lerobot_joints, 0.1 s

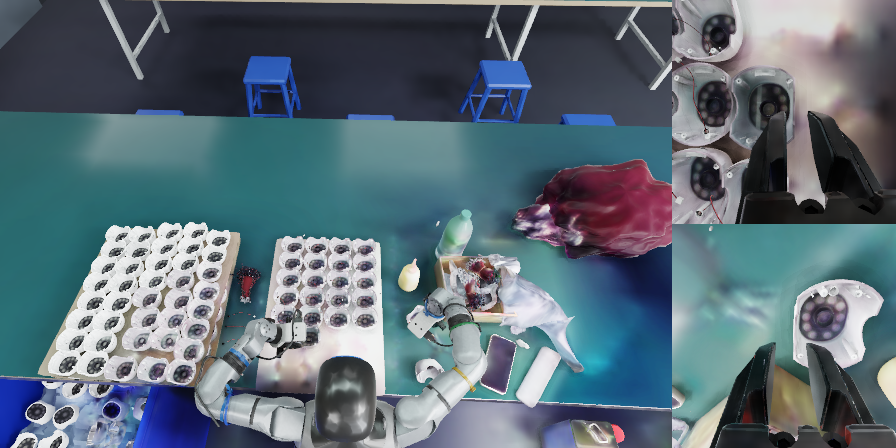R joints -87 -66 93 31 3 -35 66, 310 -243 61, 2 -3 -100, 72 70 0, 22. L joints -31 89 -29 -23 -36 22 -60, 229 143 77, 9 -59 -81, -100 -3 -8, 15. Camera -121 16 1184, 57 3 -82, 4 -100 -1
{"right_j1.pos": -86.8, "right_j2.pos": -65.8, "right_j3.pos": 92.6, "right_j4.pos": 31.0, "right_j5.pos": 3.0, "right_j6.pos": -35.2, "right_j7.pos": 66.2, "right_grip.pos": 27, "left_j1.pos": -31.2, "left_j2.pos": 89.4, "left_j3.pos": -29.1, "left_j4.pos": -22.9, "left_j5.pos": -35.5, "left_j6.pos": 22.2, "left_j7.pos": -60.1, "left_grip.pos": 19}

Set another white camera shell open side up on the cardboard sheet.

{"right_j1.pos": -86.5, "right_j2.pos": -65.9, "right_j3.pos": 92.6, "right_j4.pos": 31.0, "right_j5.pos": 3.0, "right_j6.pos": -35.2, "right_j7.pos": 65.8, "right_grip.pos": 26, "left_j1.pos": -31.2, "left_j2.pos": 89.4, "left_j3.pos": -29.1, "left_j4.pos": -22.9, "left_j5.pos": -35.5, "left_j6.pos": 22.2, "left_j7.pos": -60.1, "left_grip.pos": 19}
